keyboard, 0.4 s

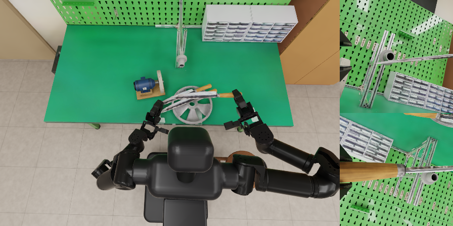R 358 940 436, -29 16 94, -36 -93 5, 31. L -69 1110 451, 42 -22 88, 32 94 9, 30. Camera 1283, -1 95 32, 100 1 0

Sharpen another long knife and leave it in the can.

R> d73 r10 s92 e4 l4 x31 L> d2 f35 s38 k12 q8 j5
